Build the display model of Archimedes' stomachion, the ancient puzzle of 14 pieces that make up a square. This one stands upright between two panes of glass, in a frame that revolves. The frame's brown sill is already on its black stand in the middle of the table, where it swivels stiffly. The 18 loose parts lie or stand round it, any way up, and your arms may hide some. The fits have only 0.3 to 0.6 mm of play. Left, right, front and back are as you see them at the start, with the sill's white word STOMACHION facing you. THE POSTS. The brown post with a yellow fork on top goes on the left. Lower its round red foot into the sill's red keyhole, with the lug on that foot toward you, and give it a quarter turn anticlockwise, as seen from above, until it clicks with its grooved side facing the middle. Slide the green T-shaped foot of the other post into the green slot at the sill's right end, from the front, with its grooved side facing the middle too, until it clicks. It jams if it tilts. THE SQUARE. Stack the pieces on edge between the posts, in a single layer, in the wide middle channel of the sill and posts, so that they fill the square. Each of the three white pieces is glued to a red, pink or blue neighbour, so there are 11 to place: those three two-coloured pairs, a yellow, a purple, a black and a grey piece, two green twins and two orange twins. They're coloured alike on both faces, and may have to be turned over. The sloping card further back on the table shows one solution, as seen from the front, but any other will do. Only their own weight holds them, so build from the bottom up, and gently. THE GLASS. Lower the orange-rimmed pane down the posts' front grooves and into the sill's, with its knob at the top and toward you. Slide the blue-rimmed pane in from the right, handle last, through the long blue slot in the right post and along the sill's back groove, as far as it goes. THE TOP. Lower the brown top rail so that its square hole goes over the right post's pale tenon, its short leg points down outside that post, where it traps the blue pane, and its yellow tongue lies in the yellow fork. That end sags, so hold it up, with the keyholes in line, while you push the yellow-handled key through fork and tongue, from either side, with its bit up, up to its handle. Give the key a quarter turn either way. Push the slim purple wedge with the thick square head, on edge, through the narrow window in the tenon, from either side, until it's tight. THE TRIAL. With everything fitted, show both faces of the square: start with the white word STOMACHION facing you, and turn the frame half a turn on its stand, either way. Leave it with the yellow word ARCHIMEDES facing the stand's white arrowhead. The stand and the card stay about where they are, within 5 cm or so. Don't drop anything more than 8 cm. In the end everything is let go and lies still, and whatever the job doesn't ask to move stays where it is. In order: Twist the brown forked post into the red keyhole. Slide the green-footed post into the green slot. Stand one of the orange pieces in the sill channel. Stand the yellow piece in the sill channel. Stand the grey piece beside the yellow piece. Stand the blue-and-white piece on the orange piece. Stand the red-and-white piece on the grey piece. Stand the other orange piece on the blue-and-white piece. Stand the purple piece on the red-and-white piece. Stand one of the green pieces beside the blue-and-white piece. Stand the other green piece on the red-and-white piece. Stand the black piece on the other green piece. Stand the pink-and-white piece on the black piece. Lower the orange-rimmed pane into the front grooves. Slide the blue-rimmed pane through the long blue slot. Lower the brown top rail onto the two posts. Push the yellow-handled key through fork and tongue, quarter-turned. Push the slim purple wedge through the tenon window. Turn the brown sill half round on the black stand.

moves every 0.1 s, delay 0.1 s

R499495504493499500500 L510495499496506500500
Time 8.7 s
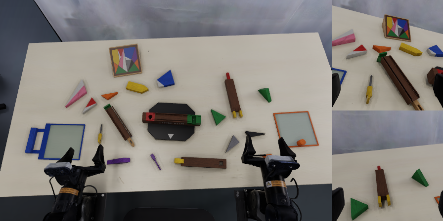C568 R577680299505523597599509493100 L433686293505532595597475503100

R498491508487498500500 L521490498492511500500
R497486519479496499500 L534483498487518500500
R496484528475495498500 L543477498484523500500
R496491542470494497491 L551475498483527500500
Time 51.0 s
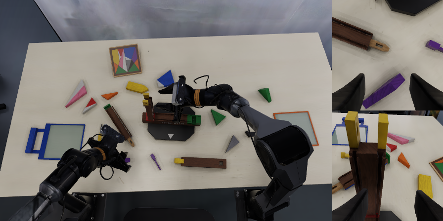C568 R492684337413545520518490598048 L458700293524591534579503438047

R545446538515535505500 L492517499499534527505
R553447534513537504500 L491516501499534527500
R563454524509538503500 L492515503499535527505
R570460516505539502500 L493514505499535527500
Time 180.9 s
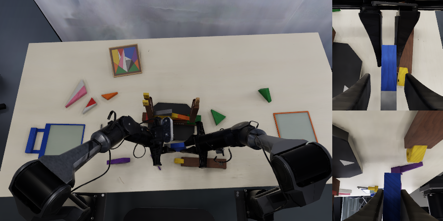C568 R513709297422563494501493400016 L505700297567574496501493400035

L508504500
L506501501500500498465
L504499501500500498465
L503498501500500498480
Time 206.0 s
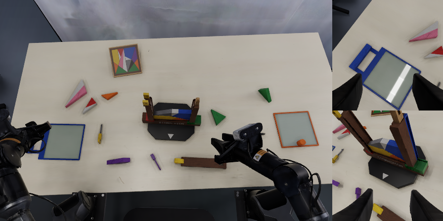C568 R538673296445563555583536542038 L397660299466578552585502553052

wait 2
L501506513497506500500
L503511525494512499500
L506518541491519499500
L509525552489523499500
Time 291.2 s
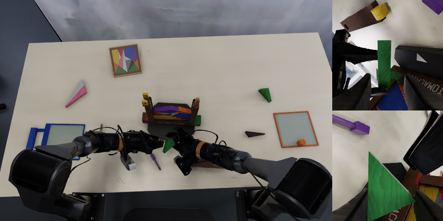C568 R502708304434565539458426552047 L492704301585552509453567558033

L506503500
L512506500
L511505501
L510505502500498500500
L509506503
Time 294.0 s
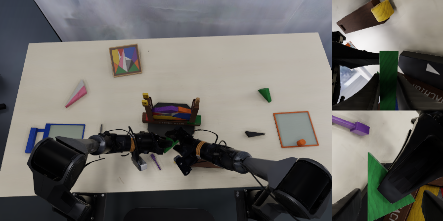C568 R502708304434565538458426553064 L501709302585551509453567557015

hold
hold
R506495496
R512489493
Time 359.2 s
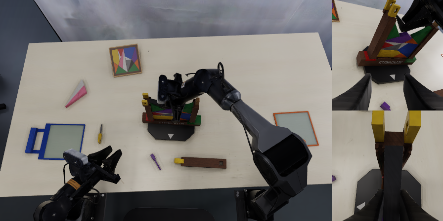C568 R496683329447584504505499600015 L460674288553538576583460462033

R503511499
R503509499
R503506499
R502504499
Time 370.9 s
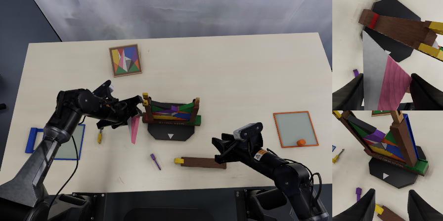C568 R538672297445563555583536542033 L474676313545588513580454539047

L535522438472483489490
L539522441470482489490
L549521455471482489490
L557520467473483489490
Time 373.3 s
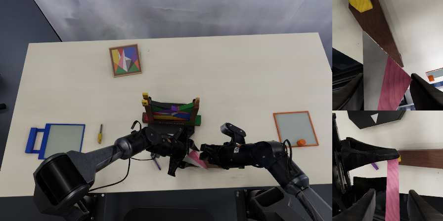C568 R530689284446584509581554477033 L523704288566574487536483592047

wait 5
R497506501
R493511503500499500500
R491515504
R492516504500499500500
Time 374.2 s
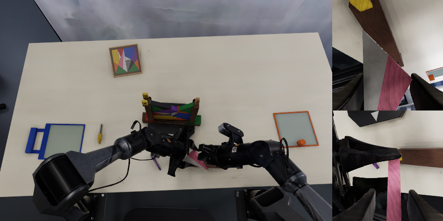C568 R528690284446584507581554476033 L523703287566574487537483591047

R494514503
R497511502
R498511502
R497510502
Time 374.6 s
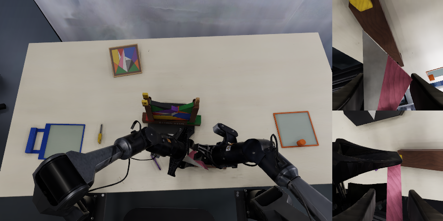C568 R526695285446584505581553476033 L523703287566574487537483591047

R497511502
R497511502
R499508502
R500505501502500499466
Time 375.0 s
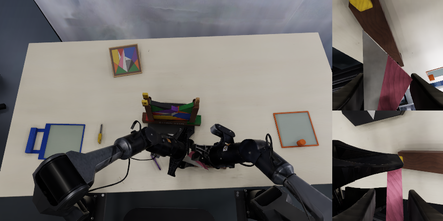C568 R525697285446584505581554476033 L523703287566574487537483591047

R501504501502499499466
R502503500501500499480
R501502501501500500485
R501502501501500500485
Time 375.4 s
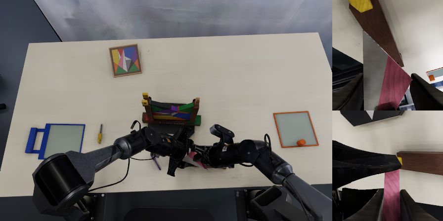C568 R525698285446584505581553476016 L522703288566574487537483591047

R501502501501500500485
hold
hold
hold
hold
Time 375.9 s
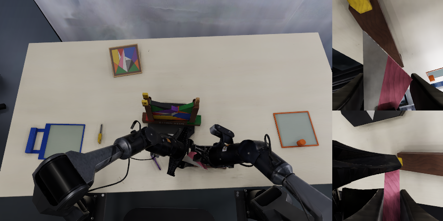C568 R524698285446584505581554477016 L522703288566574487537482591047

L500500500499500500524
L500500500499500500524
L500500500499500500520
L499501499
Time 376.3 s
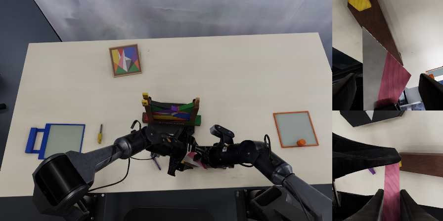C568 R525698285446584506581553477016 L523703288566574487537483591068

L499502499
L499502499
L499502500
L491496502
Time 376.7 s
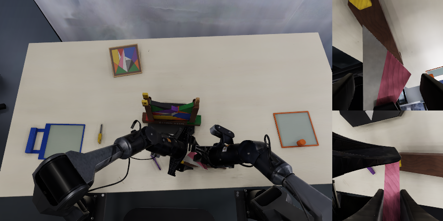C568 R525699285446584506581553477016 L523703288566574487537483591069

L484489504502500501500
L477482506
L471479507
R496496503496507503490 L478488504
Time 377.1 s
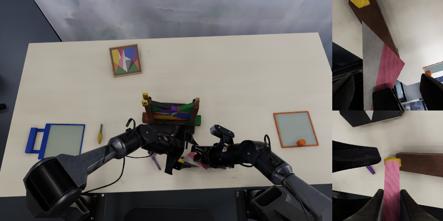C568 R525699285446584506581553477016 L519698289567573488536481591069

R493493506491514506490 L486496501
R490491509486521509490 L492502499
R489490511484524510490 L494504499
R490491510485522510490 L494504499
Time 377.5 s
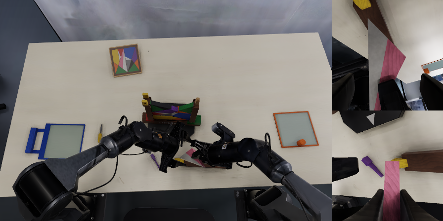C568 R523697287443582506574555461016 L516695290567573488537481591069

R492492509487519508490 L494504500
R495495506491512506490 L491495501507505502500
R497497503495507503490 L489485503514509501500
R499498501498503502490 L484475505522514500500
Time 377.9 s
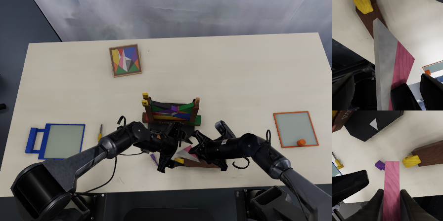C568 R521695290438578507561553441016 L514694289565575489539479590069

L481468507528517500500
L479467507533521502500
L478468506535523504500
L480476502534526506500
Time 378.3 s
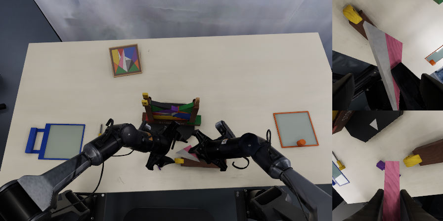C568 R520695290438578508559553440016 L508685290563578499555457571069

L482482498532528507500
L485490494530531509500
L488494491528532510500
L490498490527534511500
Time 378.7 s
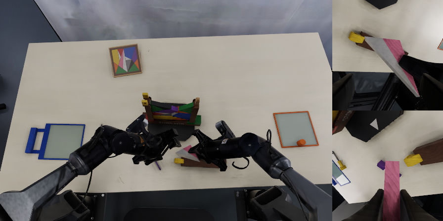C568 R520695290438578508559553439016 L501680289555583506577446535069

L491499490526534512500
L491500491525535512500
L491501492524536512500
L491502493523536513500
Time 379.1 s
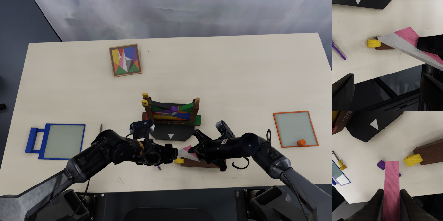C568 R520695290438578508559553439016 L497682284545589509589455491069

L492502493522536513500
L493501494522537513494
L493501495521537513494
L493501497520537513492
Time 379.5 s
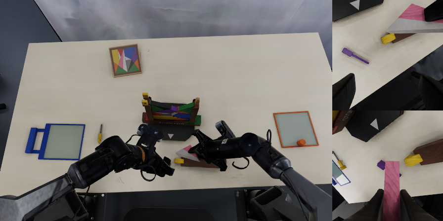C568 R520695290438578508559553439016 L493684281535593512582476448066

L494501498520537513495
L498498500514526509500
L501496501508514504500
L504495501503506500500
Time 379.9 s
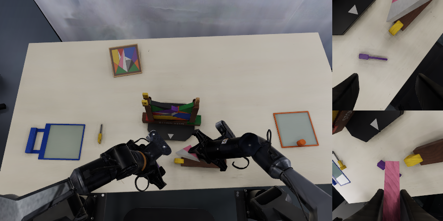C568 R520695290438578508559553439016 L489685280526595517561497421060

L505496501502503499500
L506496501502502498500
L506495500502502498500
L505496500
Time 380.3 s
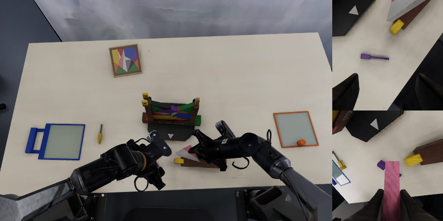C568 R520695290438578508559553439016 L489685280525595517559499420060

L504497501
L503498501
L502499501
L502499501
hold
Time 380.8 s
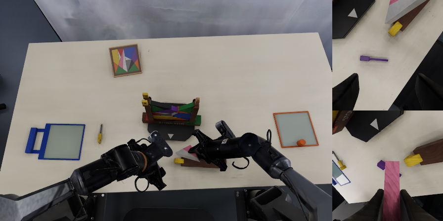C568 R520695290438578508559553439016 L490685280526595518558499419060

hold
hold
hold
R500501500 L497501500505511505500
L494503499511523511500
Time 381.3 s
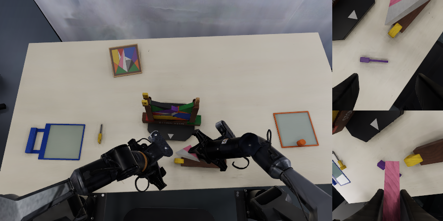C568 R520695290437578508559553439016 L490684280527595518557500418060

L492503500515531515492
L490504501516534518492
L489505503515534519491
L490505504515534520495
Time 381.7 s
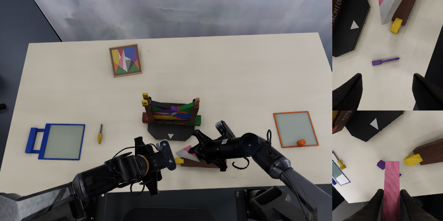C568 R520695290437578508559553440016 L489684280522594526526520405051

L492505504515533521494
L493505505516533522500
L495505506516533522493
L496504507515533523495
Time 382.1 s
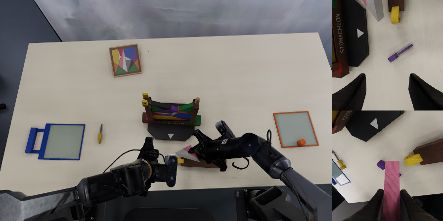C568 R520695290437578508559553440016 L488684281516592535483537409043

L498504507515533524493
L499504507515533524495
L501504506515532524500
L503504506515532524500
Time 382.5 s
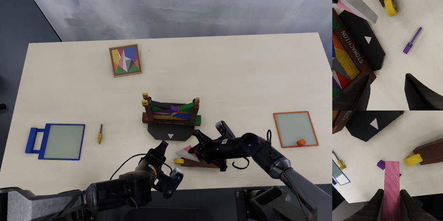C568 R520695290437578508559553440016 L490684283513589545442543431035

L505504506515531525500
L506504505515531526500
L507506504514531526500
L509506504514531527500
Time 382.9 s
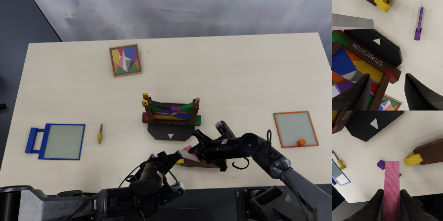C568 R520695290437578508559553440016 L493685284511584554413534465035

L510508503514531527500
L512509502514531527500
L512511501514530528500
L514512500514530528500
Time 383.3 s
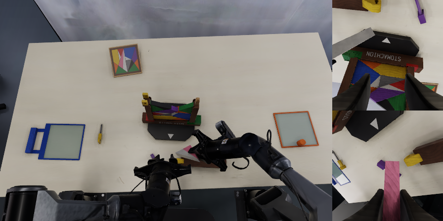C568 R520695290437578508559553440016 L498686284511579561401511503035

L515512499514530528500
L516512498515531528500
L518513497515531527500
L519514497515530527500
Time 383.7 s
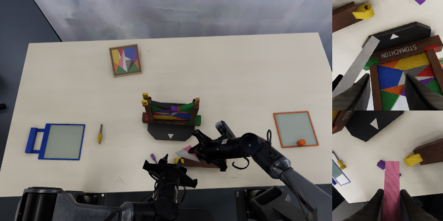C568 R520695290437578508559553440016 L504689283512573568409480537035

L517516498514527525500
L515516500513524524500
L511519508509516517500
L508522515506510512500
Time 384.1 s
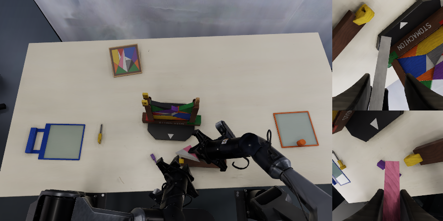C568 R520695290437578508559553440016 L510693282516567572432454558035

L503517513504504507500
L497512511503501505500
L494507507502499504500
L492507506501499504500
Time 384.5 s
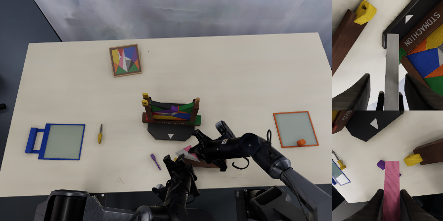C568 R520695290437578508559553440016 L514696284519566573439450561035

L492507506501498504500
L492507506502498504500
L493506505502498503500
L494503504501499502500
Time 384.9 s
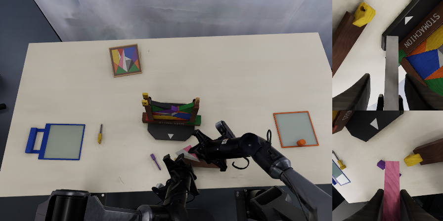C568 R520695290437578508559553440016 L513698285517566573440449561035

L495500503
L497499502
L499498501
L500498501
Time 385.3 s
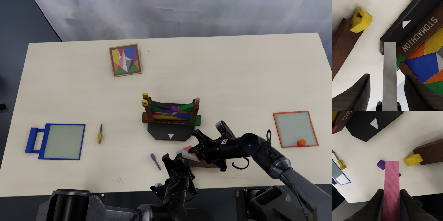C568 R520695290437578508559553440016 L512699285516566573441447561035

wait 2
L501503505501500501500
L502507510
L502507509
L503510508
L505512506
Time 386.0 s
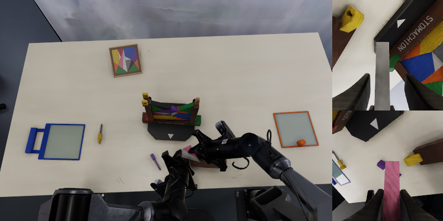C568 R520695290437578508559553440016 L511699289514565575440445559035

L505513506
L505512504
L504511504
L504510503
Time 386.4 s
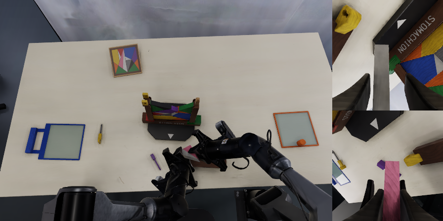C568 R520695290437578508559553440016 L512701291514565575440445559035

L504511504499501501500
L504511503
L504509501499501500465
L505506499498501499465
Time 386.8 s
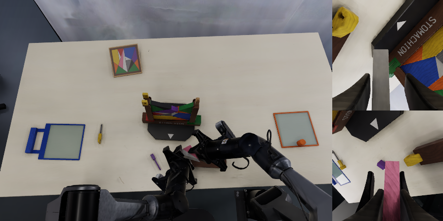C568 R520694290437577508559554439016 L512703293514565575441444559028

L503504499499501500480
L502502500499500500485
L502502500499500500485
L502502500499500500485
L502502500
L502502500
L501502499
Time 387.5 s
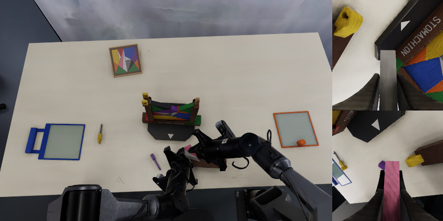C568 R520694290437577508558554439016 L513704293514565575441445559016

L501501499
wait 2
R499500499499500500519
R499499499499500500519
R499499500499500500515
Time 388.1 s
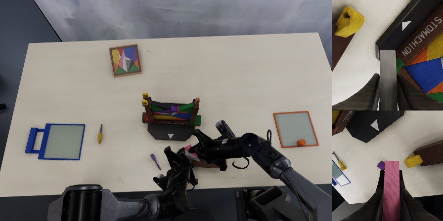C568 R520695290438578508559553439025 L513705293514565574441445559016

hold
R500499503 L501499499
R500499503 L501499499
R500498503 L501499499
R505492502 L501499499
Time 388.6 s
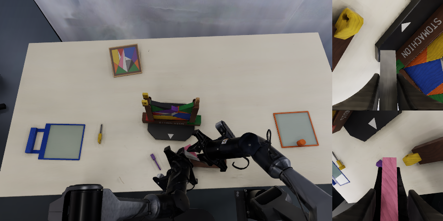C568 R520695290438578507559553439033 L513705293514566574441445559016

R510486501502500501500
R515480499
R517476497
R517474497508495498500
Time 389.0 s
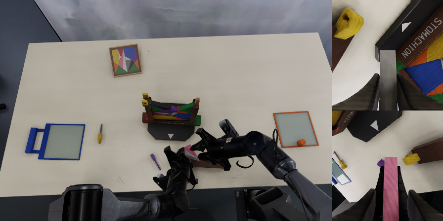C568 R523691290437578507559553439033 L513705293514566574441445559016

R518473498514491495500
R517474500523486492500
R516476502528483491500
R514482504532480489500
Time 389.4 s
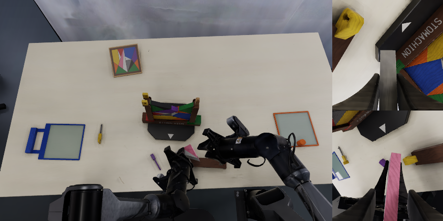C568 R529683290440579513567558454033 L513705293514566574441445559016

R513486506533479488500
R512489508535479487500
R510490510536479486500
R510492511536479486500
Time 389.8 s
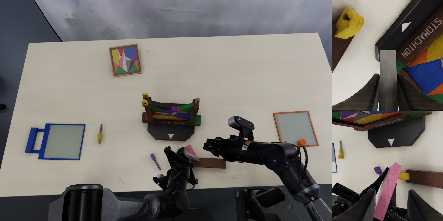C568 R533679291445579527581559492033 L513705293514566574441445559016

R509492511535479485500
R508491510535479485500
R507490510535479485500
R506489510535480484500
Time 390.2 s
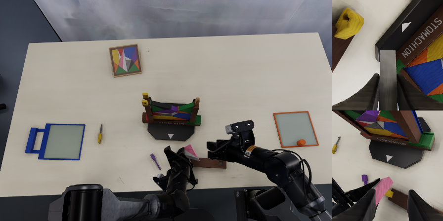C568 R535677294448574542585542531033 L513705293514566574441445559016

R505488510535480484500
R504486509536480484500
R503485508536480484500
R501482506536481484500
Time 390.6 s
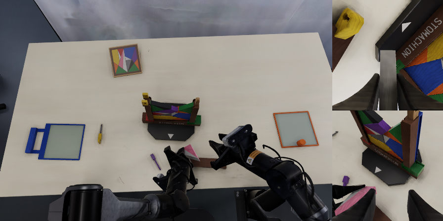C568 R536675296448565556579511560033 L513705293514566574441445559016

R501481505536482483500
R500480504536483483500
R499479503536483484500
R498480501533485486500
